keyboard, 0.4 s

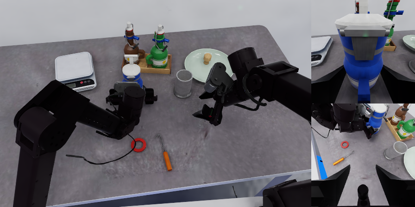R 127 564 419, -59 77 24, 37 0 93, 68. L -86 662 573, -4 33 94, 100 2 3, 74. Camera 717, 0 80 60, 100 0 0

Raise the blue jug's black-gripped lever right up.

L> d12 s20 e21 x41
